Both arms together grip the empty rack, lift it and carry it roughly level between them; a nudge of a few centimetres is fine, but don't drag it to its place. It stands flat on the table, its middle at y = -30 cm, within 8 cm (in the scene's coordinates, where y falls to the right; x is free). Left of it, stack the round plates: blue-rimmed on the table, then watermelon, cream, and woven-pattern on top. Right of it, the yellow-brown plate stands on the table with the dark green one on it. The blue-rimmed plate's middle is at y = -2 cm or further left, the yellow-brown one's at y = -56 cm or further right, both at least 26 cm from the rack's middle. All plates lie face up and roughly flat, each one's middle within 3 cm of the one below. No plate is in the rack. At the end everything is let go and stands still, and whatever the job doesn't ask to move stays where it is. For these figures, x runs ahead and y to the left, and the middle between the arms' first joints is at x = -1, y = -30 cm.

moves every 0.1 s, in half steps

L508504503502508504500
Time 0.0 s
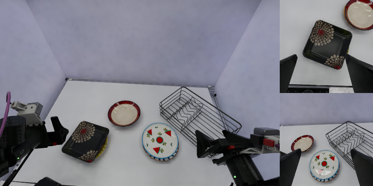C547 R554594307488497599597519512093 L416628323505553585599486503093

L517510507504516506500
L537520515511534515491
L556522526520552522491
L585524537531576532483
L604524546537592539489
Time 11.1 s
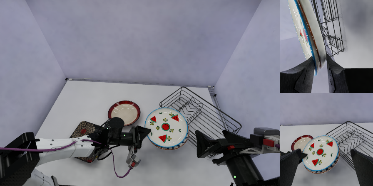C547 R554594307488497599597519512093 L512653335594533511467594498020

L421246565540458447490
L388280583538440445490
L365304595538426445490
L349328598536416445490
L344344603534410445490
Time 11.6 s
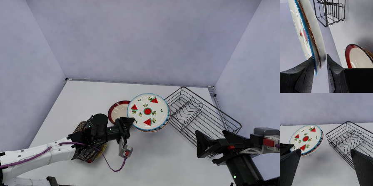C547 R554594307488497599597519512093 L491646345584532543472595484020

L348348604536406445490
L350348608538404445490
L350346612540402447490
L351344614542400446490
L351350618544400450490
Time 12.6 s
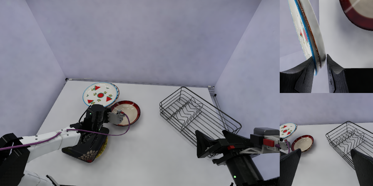C547 R554594307488497599597519512093 L442660379505542591504591458020

L357366644558402473490
L353386640557402479490
L348406635553406484490
L346418631549408490490
L347424625548412494490
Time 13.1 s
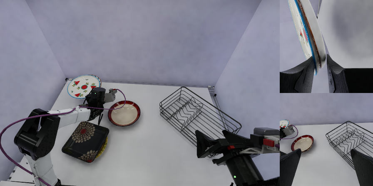C547 R554594307488497599597519512093 L420665403463540584524591467020

L351426618546416498490
L369432599544426500490
L386440579541436505490
L416454549533450507490
L438466531527462510490
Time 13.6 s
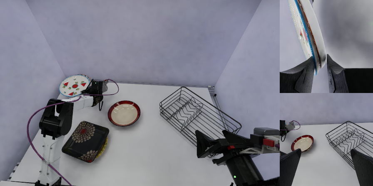C547 R554594307488497599597519512093 L403678420442541570534591475020

L459474515521474510490
L467476509517480511490
L473472510515486511490
L477474510513490509490
L479472512513492507490
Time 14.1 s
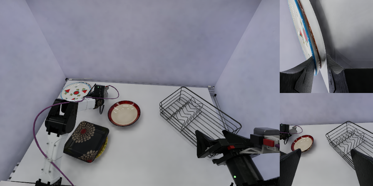C547 R554594307488497599597519512093 L402690418440547565533588466020

L481490508508494505490
L481496508506494506490
L480502506504496506490
L480500506504494506490
L480496506506494504490
L480496506506494504490
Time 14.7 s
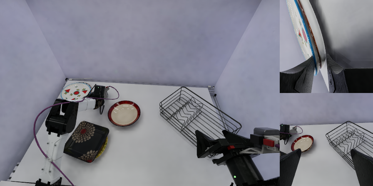C547 R554594307488497599597519512093 L402691418440547564531588464020

L480496506508494503490
L480496506508494503490
L480496506508494503490
L480496506508494503490
L480496506508494503490
L482494505508494503490
L482494505508494501490
L484494505506494502490
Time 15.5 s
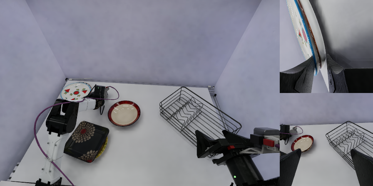C547 R554594307488497599597519512093 L402691418439546565531589465020

L484494503506496500490
L486494503506496500490
L486494503504496500490
L486494503504496500490
L486494503504496500490
L484494503504496500490
L486494503504496500490
L486494503504496500490
L486494503504496500490
L484488505504496500526
L483482507504496500526
L483482507504496500525
L490500499
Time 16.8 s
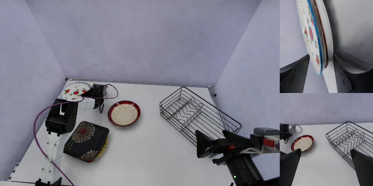C547 R554594307488497599597519512093 L400688419437543565531590471045

L501500492494502500500
L507496487492502501500
L518486474492502501500
L531476461492502501500
L553456440492506499500
L570434420492510497500
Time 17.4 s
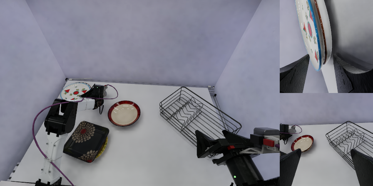C547 R554594307488497599597519512093 L401688415436544564532590470045

L603412406494520494500
L623392402497528490500
L642394388495538488494
L651408378491546487494
L658436365483554487492
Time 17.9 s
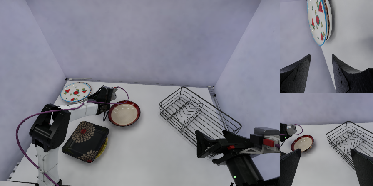C547 R554594307488497599597519512093 L424670398452546575532589466040

L661458355477560490500
L660482345473564494494
L656496339470564498500
L645516336468564503495
L637532337466562507500
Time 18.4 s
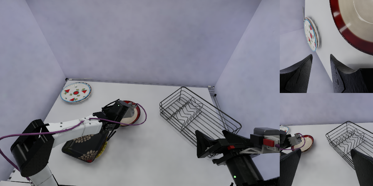C547 R554594307488497599597519512093 L456664372485554583520584449033

L611550355469554513500
L590560374469548517500
L557558409475534516500
L533556437477526516500
L511552461481516516500
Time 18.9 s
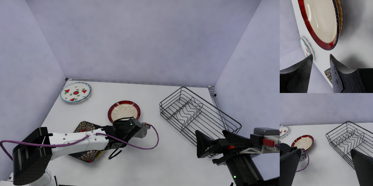C547 R554594307488497599597519512093 L473670356503561579504579439032

L500548472483512515500
L496538474487510513500
L496528476489510511500
L496524474489510511500
L498522476489510509500
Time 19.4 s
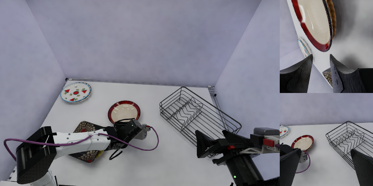C547 R554594307488497599597519512093 L473673356502563578502578437032

L498522476489510509500
L498522476489510509500
L498520476491510509500
L496520476491510511500
L496518480491508509500
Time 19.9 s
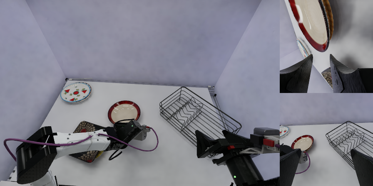C547 R554594307488497599597519512093 L473674355502564577502577436032

L497512484493508509500
L497512484493506509500
L499510484493508509500
L499510484493508509500
L497510484493506509500
L497510484495506508500
L497510484495506508500
L497510484495506508500
L497510484495506508500
L497510484495506508500
L497510486495506508500
L497508488495506508500
L497504492496504504500
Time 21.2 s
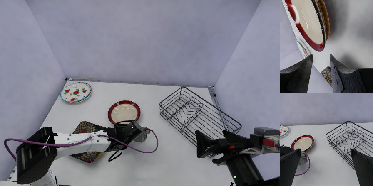C547 R554594307488497599597519512093 L473675354502565576499576435032

L498502496
L498502496
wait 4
L507494509
L514486521502502498500
L518496531
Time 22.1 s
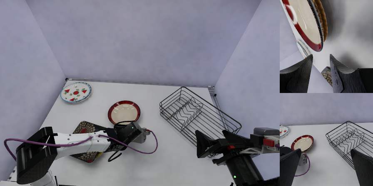C547 R554594307488497599597519512093 L473676353502567575496575433032

L527506540
L526514550502500496493
L525514558504498494493
L521508561505498492491
L523504562507498489500
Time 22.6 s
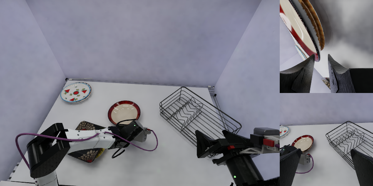C547 R554594307488497599597519512093 L474682358500569573493573432023

L522498554507500489500
L524494548509500489500
L521488536509500489500
L522482530509500489500
L520482526507498489478
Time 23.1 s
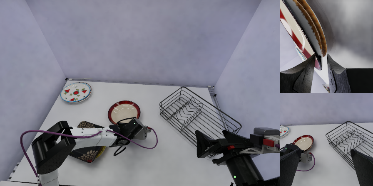C547 R554594307488497599597519512093 L475684362502568573493573432018

L516482525505498490478
L516484525505498490486
L516482525505498490493
L516482525505498490493
L516482523505498490493
L511492517505496492493
L507500511503496492493
L507500511503496492493
L509500511503496492492
L507500511503496492492
L507500511503496492492
L507500511503496492492
L507500511503496492492
L507500511503496492492
L507500511503496492492
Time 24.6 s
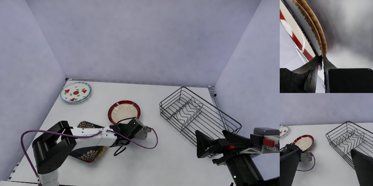C547 R554594307488497599597519512093 L475685362502568574493574433008

L507498509504496494493
L505498510504496494493
L503496508502496496493
L503496508
L502496506
L502496506
L502496506
L502494506
L502494506
L502496506
L502496506
L501488510504498496493
L499482516508498497493
L502464520514496495493
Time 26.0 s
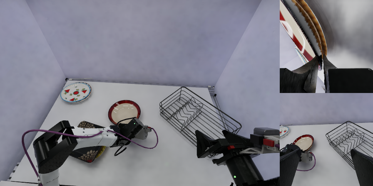C547 R554594307488497599597519512093 L475685363502567574495574433008

L502444526519494492493
L500414530525492492493
L497382534531490489493
L478360548531490487493
L459338559531490485493
L418332581531490487493
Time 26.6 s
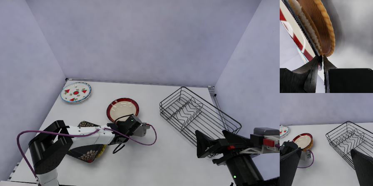C547 R554594307488497599597519512093 L472680366502566575498575434008

L387338595531492489493
L356362606532494493493
L336390607528498498493
L332408608528502502493
L338408611528508504493
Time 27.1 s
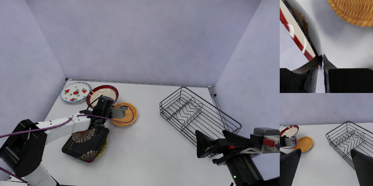C547 R554594307488497599597519512093 L439670383496564576505577436008

L347396617534512503493
L351382622538518503493
L350376626543520505493
L348372635543522509493
L361378640543524511493
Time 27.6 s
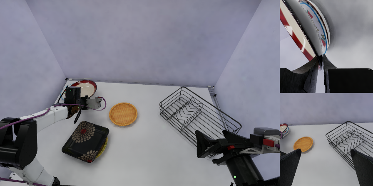C547 R554594307488497599597519512093 L403670397494566575506576435008

L373386641543528513492
L405410620541528513493
L432430604539528513493
L472454580535526511493
L495470567531522510493
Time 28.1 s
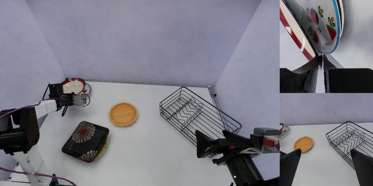C547 R554594307488497599597519512093 L382678408498567575503575433008

L512474553529520508493
L513480543525516506493
L517486531518512503492
L517504517510510501492
L517510509506510500493
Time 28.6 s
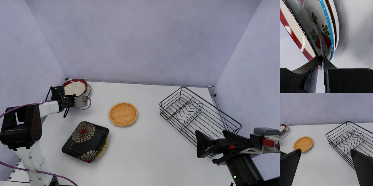C547 R554594307488497599597519512093 L383682411500565576499576435008

L518516501502510500492
L518514501500508498493
L518512499500508498493
L522506500498506496518
L524500502498506496518
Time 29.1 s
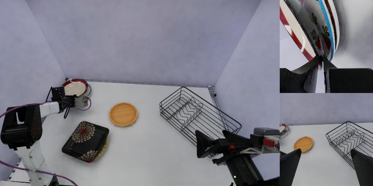C547 R554594307488497599597519512093 L383683411500564577498577436016

L523490490498506496516
L518480478498506496500
L516456451498506496500
L516434426498506496500
L516428422498506496500
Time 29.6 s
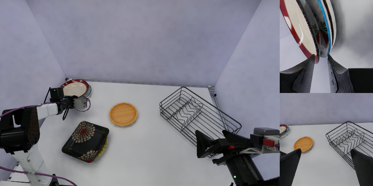C547 R554594307488497599597519512093 L384679405501564577498577436024

L515430437498506496500
L509456461
L508488471494504496500
L508504477492504499500
L508506479494504498500
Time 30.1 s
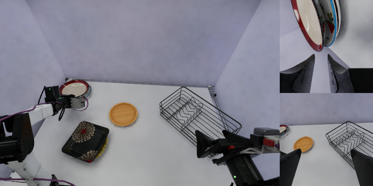C547 R554594307488497599597519512093 L384672401501563578499578437024

L509500483496504498500
L509498485
L509494487
L507494487
L509494487
L509494487
L509494487
L507494487
L507494487
L507492489
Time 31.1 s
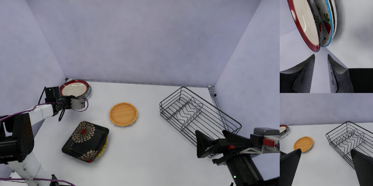C547 R554594307488497599597519512093 L384673400501564577499577436024

L507488491
L507488491
L507488493
L517490491500502500500
L529492490498498500500
L566484477498496500500
L598472468498492500500
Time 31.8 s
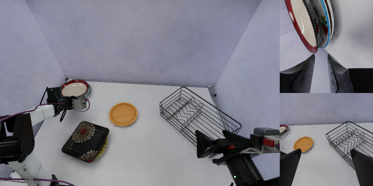C547 R554594307488497599597519512093 L388674399501566575500575434024

L643458452500490500500
L662448445502488500500
L669450434506484498500
L667458426506482496500
L658472417508480495506
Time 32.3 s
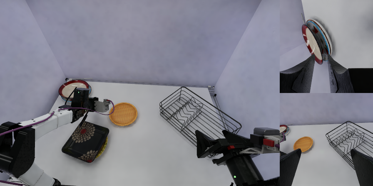C547 R554594307488497599597519512093 L426666390504563577500578437025

L652482414507482493506
L645496404508484495506
L636508399508486495500
L620532392504490500500
L606560389500492504500
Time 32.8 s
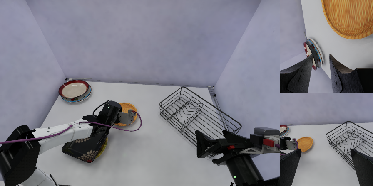C547 R554594307488497599597519512093 L460665372510559580502580440031

L574586402497492510500
L553596415495492514500
L524578446497490514500
L508556469501490512500
L493530493503490508500
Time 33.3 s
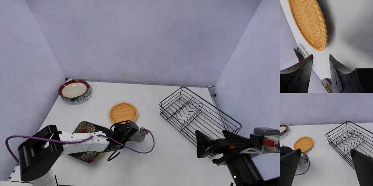C547 R554594307488497599597519512093 L472681358507564576496577436031

L492514503504492506500
L492504505506494504500
L494500502506496504500
L494500502506496504500
L494500500504496506500
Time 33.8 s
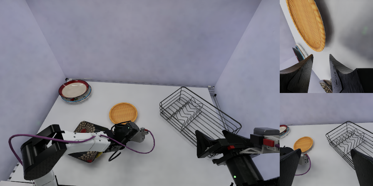C547 R554594307488497599597519512093 L472682358506564577498577436031

L492502499504496506500
L492502499502496506500
L492502499502496506500
L492502499502496506500
L492502499502496506500
L492502499502498506500
L494502498502498506500
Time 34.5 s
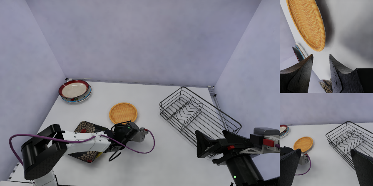C547 R554594307488497599597519512093 L472682358505563577498577437031

L494500498502498506500
L494500498502498506500
L501498508504498506500
L506494520506498506500
L508504529507498507500
L513510539509498507500
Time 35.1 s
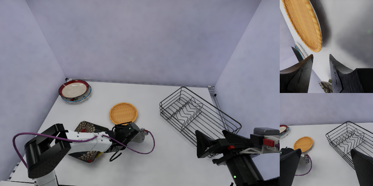C547 R554594307488497599597519512093 L472685359503564577496577436031

L518512549508500503500
L520514553506502500500
L518510553506502498500
L518506553506504496500
L520500547506504496500
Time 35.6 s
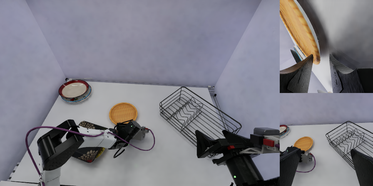C547 R554594307488497599597519512093 L472691366501563577496577437031

L519498539506504496500
L516502525
L511506515
L509506509498504502469
L507506507498504502469
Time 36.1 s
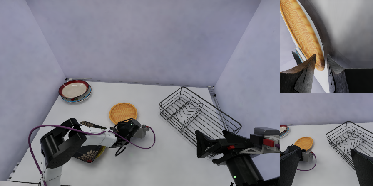C547 R554594307488497599597519512093 L473691368502561579497579439015

L505504508498504502479
L505502508498504502492
L505502508498504502492
L504502506498504502492
L502500506
L498496504496502500492
L501480508
L503464510498500498492
L490436521
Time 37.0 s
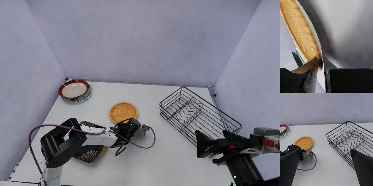C547 R554594307488497599597519512093 L473691369502562578497578438009

L476412530
L444388549504498496492
L421370565508498495492
L388366583512498495492
L363376593512500497492
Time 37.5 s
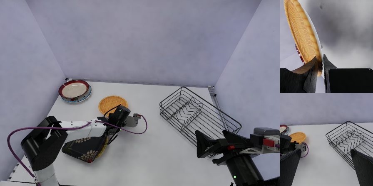C547 R554594307488497599597519512093 L458677378499563578502578437008

L347390594510504501492
L341404593506508506492
L345414589505514508492
L351416590507518507492
L353412600510520505492
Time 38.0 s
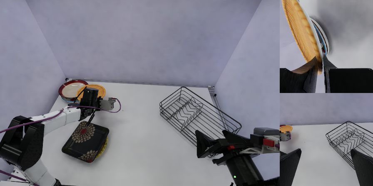C547 R554594307488497599597519512093 L422667394493564577505577436008

L354408608514522505492
L356422612515524507492
L358450610511526507492
L383488594505528508492
L404510578503528508492
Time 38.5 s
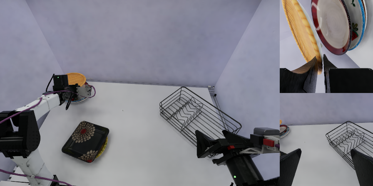C547 R554594307488497599597519512093 L388661412494561579503579439008

L446520558504526506492
L478524548506526504492
L503516538510522503492
L511504535514518503492
L509488531518514503492
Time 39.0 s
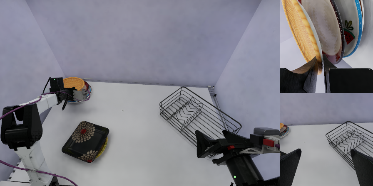C547 R554594307488497599597519512093 L383672416499565576498576435008

L506484528518510503492
L506486522514508503492
L503490518512508503492
L505488516510508503492
L505486514510508503492
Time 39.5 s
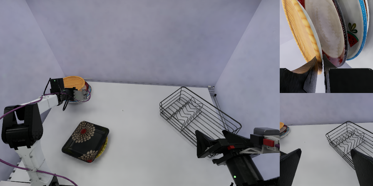C547 R554594307488497599597519512093 L383672417500563578497578437008

L505486514508508501492
L505486514508508501492
L505486514508508501492
L505486514508508501492
L505486514508508501492
L505484514508508501492
L505486512508508501492
L503486512508506501492
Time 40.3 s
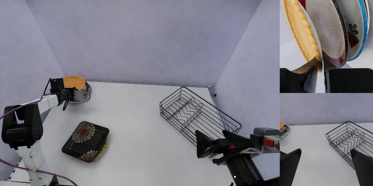C547 R554594307488497599597519512093 L383672418501562578497578438008

L501486510508506501492
L501486510506504502492
L501488510506504502492
L501490508506504502492
L501488508506504502492
L501490508506504502492
L501488508506504502492
L501490508506504502492
L501490508506504502492
L501490508506504502492
L501490508506504502492
L501490508506504502492
